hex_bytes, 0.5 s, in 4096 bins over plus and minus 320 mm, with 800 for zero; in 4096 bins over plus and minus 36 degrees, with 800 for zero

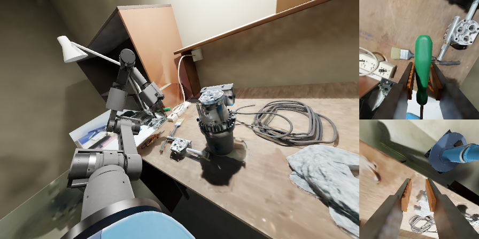R 311 199 -155, 0 100 0, -99 0 13, 20. L -188 263 606, 27 96 -6, -24 0 -97, 19. Base. Head 57 42. Camera 441, -17 50 85, 95 32 0

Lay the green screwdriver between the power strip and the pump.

800800800800800800B66800800800800800800FFF89083780D800800
